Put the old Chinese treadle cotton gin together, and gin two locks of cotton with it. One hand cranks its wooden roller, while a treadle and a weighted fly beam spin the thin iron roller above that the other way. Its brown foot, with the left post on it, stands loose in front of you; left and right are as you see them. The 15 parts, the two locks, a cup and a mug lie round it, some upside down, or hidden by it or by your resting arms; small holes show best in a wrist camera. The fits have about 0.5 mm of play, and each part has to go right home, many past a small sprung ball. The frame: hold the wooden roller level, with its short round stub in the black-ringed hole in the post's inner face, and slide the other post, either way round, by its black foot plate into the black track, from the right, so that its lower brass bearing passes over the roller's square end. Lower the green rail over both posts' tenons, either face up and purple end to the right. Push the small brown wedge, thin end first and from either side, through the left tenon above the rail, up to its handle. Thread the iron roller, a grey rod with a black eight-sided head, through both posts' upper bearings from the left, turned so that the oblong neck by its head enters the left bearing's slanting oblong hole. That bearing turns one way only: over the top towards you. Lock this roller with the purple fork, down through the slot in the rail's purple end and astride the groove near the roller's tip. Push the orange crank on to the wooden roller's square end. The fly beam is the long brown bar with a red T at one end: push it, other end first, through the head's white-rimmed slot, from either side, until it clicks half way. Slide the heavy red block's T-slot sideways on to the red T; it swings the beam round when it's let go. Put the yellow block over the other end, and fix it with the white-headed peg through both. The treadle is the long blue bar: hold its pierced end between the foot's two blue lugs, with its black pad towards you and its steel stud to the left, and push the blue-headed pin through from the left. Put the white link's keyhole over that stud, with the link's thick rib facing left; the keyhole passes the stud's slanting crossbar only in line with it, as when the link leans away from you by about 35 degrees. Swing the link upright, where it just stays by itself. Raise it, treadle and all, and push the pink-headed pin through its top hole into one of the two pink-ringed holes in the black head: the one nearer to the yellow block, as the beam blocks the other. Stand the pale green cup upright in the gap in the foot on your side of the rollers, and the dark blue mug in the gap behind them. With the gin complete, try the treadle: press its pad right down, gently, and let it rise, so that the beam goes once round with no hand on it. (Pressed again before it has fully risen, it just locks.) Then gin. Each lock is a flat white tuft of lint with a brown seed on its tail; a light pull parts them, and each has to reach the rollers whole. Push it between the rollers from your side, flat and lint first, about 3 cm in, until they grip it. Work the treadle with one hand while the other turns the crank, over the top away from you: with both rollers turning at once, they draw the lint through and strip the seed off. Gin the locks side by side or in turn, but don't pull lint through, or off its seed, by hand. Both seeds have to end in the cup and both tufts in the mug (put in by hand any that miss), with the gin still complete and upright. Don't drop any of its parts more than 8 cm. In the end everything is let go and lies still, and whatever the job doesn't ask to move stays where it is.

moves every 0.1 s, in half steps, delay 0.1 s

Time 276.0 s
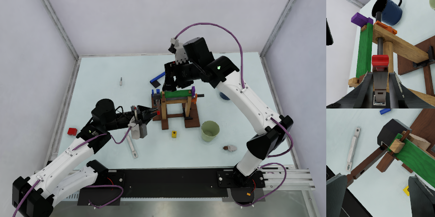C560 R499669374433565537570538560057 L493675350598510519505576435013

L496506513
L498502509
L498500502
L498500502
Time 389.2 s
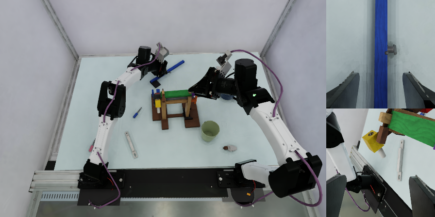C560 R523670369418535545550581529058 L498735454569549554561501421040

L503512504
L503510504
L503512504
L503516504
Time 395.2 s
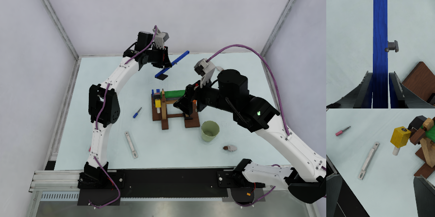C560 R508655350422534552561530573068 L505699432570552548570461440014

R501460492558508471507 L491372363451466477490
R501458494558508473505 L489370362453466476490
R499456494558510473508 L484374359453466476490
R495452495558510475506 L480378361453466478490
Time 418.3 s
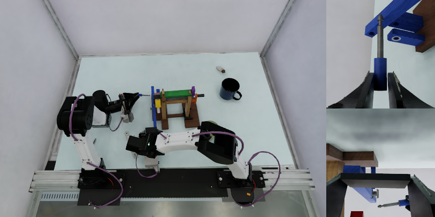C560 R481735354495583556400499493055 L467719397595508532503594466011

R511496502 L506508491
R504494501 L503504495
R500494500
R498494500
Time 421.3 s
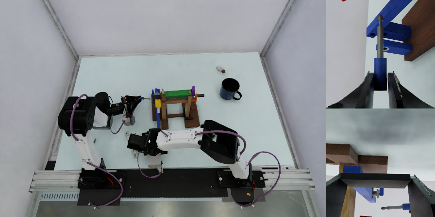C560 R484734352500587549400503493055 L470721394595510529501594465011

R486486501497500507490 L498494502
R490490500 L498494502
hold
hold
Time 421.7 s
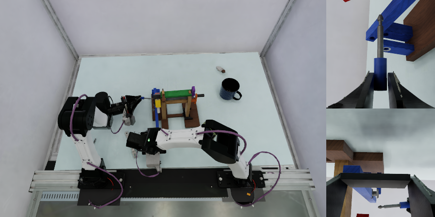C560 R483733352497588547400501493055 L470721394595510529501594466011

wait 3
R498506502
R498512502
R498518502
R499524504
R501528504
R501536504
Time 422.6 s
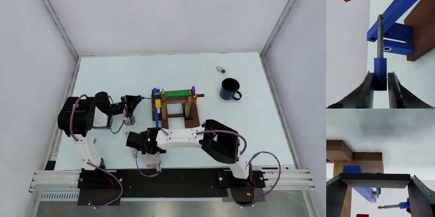C560 R482733352496588548400499493055 L470721394595510529501594466011

R505542503
R506548501501498494490
R510548500499498492490
R512548498498498490490
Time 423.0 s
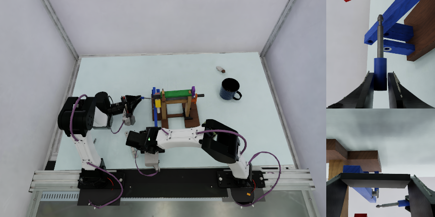C560 R481733353494587548400497494055 L470721394595510529501594466011

R514546497498498490490
R514546497498498488490
R514548497498498488490
R514546497498498488490
R514544497498498488490
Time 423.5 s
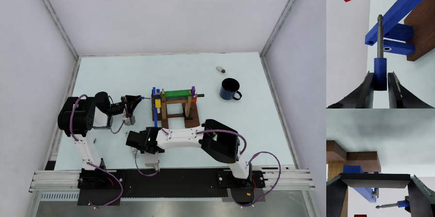C560 R481734353495588548400497493055 L470721394595510529501594466011

R512534498499498492490
R509522496497500494490
R507516495
R505510495
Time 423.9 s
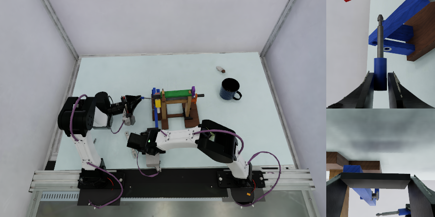C560 R482737354496587550400500492056 L470721394595510529501594466011

R505508495
R503504495
R503504495
R503502495
R503502495
R503502495
R503502495
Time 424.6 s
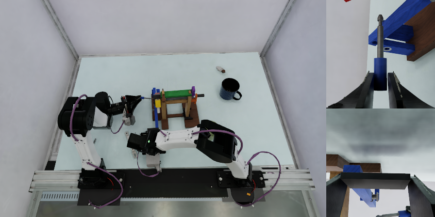C560 R482738354497587550400501492056 L470721394595510529501594466011

R501502496
hold
R495486507507500503490
R494480511509502504490
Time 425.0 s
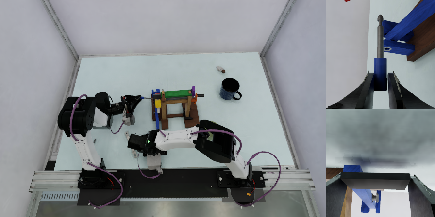C560 R483741351499590544400502492056 L470721394595510529501594466011

R494480511509502504490
R494482511503502504490
R496484511496500503490
R496484509
R496484509
R495486507
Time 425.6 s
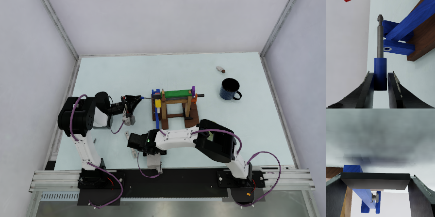C560 R483740352499590543400502492056 L470720394595510529501594466011

R497486507
R497486507
R497488507
R497488505
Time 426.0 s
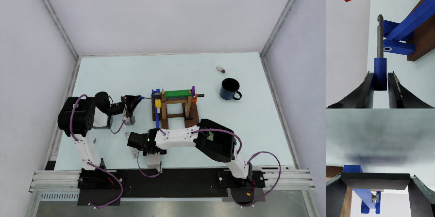C560 R483740352499591542400502492056 L470720394595510529501594466011

R496490503
R496490501
R496490501
R496492501
R496492501
R496492501
R496492501
R496492501
R496494501
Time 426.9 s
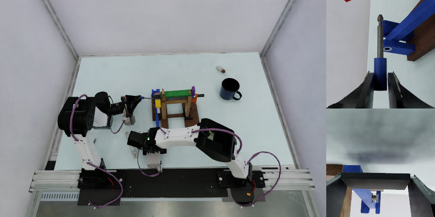C560 R483739352498591542400502492056 L470720394595510529501594466011

R496496501
R498500500
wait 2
R498496500 L492508514500492502490
R498492500 L485516529501484504490
R498492498 L480524544499476508490
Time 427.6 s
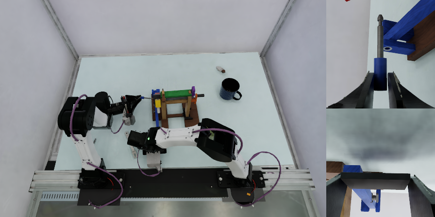C560 R483739353498591542400502492056 L469720395595510530501594467011

R498494498 L479530549499474508490
R500496498 L479534542498476509490
L482536536498478509490
L487534529498480509490
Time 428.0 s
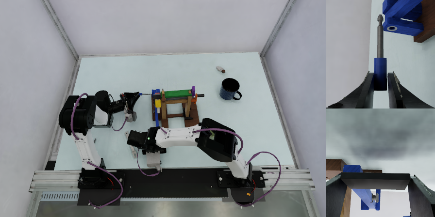C560 R483738353498591542400501492056 L466723402590513541502594467011

L491530526498484509490
L494528521499486506490
L501526518499488506490
L507526515497490505490
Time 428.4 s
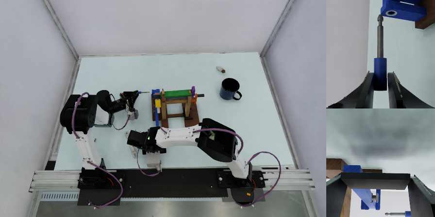C560 R483738353498590543400501492056 L465724405587515547501594467011

L513522514499492504490
L510516512501492504490
L504516509498494502490
L501514506
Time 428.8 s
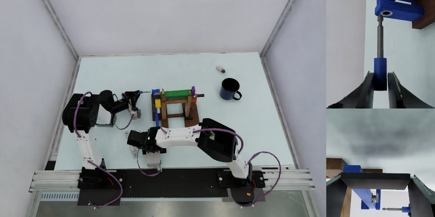C560 R483738353498590543400501492056 L467726407585517549500594467011

L499512504
L500512502
L500512502
L500510500
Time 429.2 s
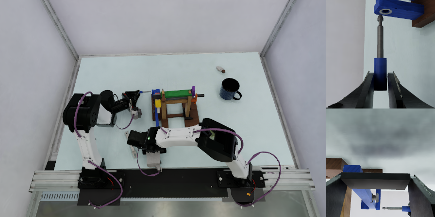C560 R483738353498590543400501492056 L467727407585518550500594466011

L502504500
hold
hold
hold
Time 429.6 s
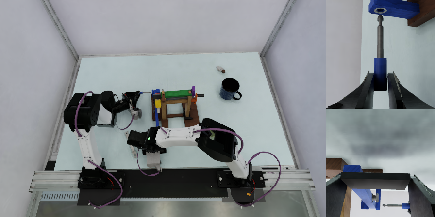C560 R483738353498590543400501492056 L467728408584518550501594466011

hold
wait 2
L502504500
L502506502
L502506502
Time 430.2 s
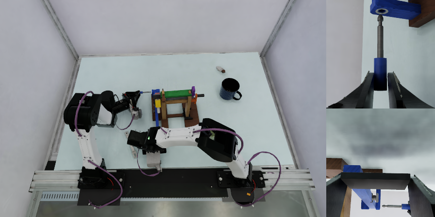C560 R483738353498590543400501492056 L467728408585518550501594466011

hold
hold
L500496502
hold
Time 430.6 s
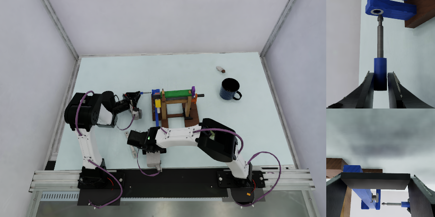C560 R483738353498590543400501492056 L467729408585518550501594466011

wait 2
L502498502
L507496503500498502490
L509496502
L511498502
L509498502
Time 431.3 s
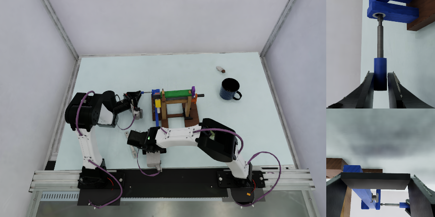C560 R483738353498590543400501492056 L469728408584518551500594466011

L511498502
L510498500
L510498500
L508498501
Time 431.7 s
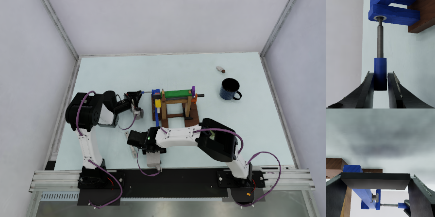C560 R483738353498590543400501492056 L469728408584518551500594467011

L506500501
L506500501
L506500501
L506500501
L506500501
L506500501
L506500501
L506500501
L506500501
L506500501
L506498497
L503500493
L503500495
L503502495
L504502497
L502502498
L502502500
L502502502
L500500502
L500498502
hold
L502496502
L502496500
L502496498
L504496497
L503496495
L506498497
L508500499
L508498499
L508500499
L508498499
L508498499
L508498499
L508498499
L508498497
L508498497
L508498497
L508498497
L508498497
L508498497
L508498497
L507498495
L506498491
L506500491
L505502493
L505504495
L504504497
L504504499
L504502501
L504500501
L503498504
L504496501
L504494501
L504494499
L506492497
L507494495
L507494493
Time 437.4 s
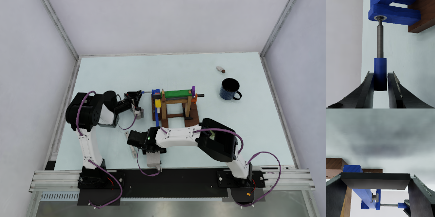C560 R483738353498590543400501492056 L469728408584518552500594466011

L509496494
L509498496
L509498496
L509498496
L509498496
L509498496
L509498496
L509498496
L509498496
L509498496
L509498496
L509498496
L509498496
L509498496
L509498496
L504498497
L498498498500500500490
L492500499
L486500499
L481500497
L477500496500498502490
L483500495
L483500495
L483500495
L483500495
L483500495
L483500495
